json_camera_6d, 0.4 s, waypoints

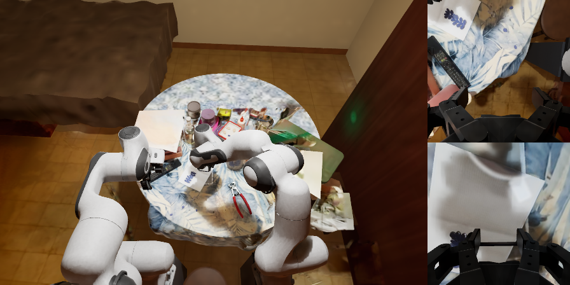R -55 149 1352, -1 67 75, 99 10 -8, 48. L -278 159 1039, 0 59 81, 3 81 -59, 85. Camera 1250, 0 -56 -83
{"right": {"position": [-0.055, 0.149, 1.352], "rotation": [0.132, -0.739, 0.661, 0.991, 0.102, -0.084], "gripper": 0.048}, "left": {"position": [-0.278, 0.159, 1.039], "rotation": [1.000, -0.020, 0.019, 0.028, 0.808, -0.589], "gripper": 0.085}}

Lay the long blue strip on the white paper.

{"right": {"position": [-0.057, 0.141, 1.357], "rotation": [0.125, -0.728, 0.674, 0.992, 0.109, -0.067], "gripper": 0.047}, "left": {"position": [-0.278, 0.159, 1.039], "rotation": [1.000, -0.020, 0.019, 0.027, 0.808, -0.589], "gripper": 0.085}}
